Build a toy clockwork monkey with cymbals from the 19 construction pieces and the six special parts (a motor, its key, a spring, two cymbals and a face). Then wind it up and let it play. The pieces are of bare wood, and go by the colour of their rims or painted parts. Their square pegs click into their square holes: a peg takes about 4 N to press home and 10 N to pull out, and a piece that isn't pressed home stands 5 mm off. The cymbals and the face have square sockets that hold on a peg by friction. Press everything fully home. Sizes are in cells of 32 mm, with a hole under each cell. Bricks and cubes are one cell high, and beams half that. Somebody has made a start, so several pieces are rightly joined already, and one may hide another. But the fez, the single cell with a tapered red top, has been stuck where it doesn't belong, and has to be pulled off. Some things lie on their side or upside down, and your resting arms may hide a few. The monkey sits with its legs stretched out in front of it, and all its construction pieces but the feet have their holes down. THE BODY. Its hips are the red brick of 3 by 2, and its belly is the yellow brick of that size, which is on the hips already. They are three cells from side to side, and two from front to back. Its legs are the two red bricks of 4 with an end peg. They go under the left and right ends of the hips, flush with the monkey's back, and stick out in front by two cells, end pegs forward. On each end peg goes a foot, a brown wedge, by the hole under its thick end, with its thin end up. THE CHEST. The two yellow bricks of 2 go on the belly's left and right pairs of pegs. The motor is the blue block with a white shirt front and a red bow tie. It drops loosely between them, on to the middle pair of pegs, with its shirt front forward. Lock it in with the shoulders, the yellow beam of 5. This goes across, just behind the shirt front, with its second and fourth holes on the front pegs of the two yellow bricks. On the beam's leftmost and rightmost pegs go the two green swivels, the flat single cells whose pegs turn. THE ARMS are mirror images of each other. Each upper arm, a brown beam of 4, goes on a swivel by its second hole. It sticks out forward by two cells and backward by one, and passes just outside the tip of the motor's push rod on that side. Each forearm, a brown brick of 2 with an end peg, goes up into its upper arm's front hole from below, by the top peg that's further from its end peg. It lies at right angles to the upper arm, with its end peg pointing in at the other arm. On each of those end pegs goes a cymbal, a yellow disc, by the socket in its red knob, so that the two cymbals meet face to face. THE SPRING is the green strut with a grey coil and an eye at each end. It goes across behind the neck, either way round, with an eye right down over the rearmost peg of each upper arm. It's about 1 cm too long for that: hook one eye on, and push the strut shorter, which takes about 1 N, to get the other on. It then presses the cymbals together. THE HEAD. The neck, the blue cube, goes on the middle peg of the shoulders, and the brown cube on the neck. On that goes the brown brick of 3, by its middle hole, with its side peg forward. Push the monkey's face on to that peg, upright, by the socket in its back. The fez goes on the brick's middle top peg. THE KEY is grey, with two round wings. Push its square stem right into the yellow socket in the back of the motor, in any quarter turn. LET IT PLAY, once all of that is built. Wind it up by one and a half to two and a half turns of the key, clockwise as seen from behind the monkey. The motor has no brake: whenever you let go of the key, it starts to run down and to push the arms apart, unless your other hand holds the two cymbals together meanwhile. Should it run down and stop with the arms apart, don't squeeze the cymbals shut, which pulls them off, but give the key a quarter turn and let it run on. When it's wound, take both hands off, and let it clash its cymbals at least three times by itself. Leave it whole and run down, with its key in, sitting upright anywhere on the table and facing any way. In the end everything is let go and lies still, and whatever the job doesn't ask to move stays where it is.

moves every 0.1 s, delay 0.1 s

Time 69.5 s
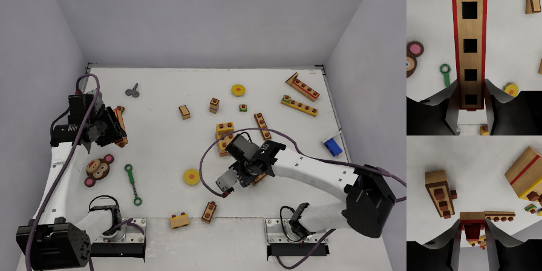C561 R548722343499597525437480575031 L431697357506581559592473528032

R532506488490502483490 L468500476489504516490
R528506488491501486490 L474499476489505514490
R526506490492501488490 L477498477489505513490
R524506490492501489490 L480496480491505511490
R521503491493501490490 L486496484493504508490
